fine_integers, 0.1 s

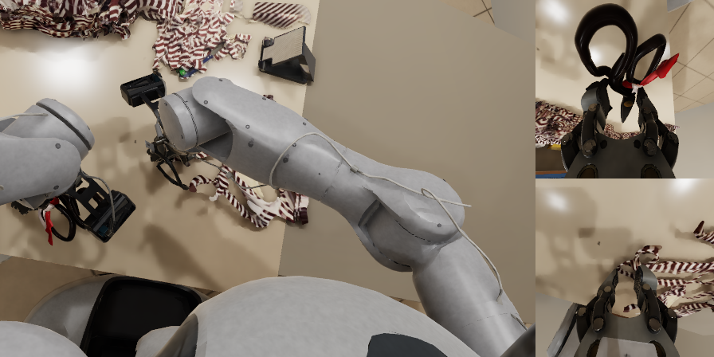R 345 113 19, 1 1 -100, 64 -77 0, 29. L 221 289 81, 0 0 -100, -90 43 0, 43. Camera 105 224 861, 26 -33 -91, 15 -91 38
34514,11294,1851,-29477,-10628,-222,2853,22061,28863,8143,-16692,26590,69,4279

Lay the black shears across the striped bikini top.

34100,13303,1854,-29377,-10663,-169,0,22067,28858,8156,-16687,26574,59,0
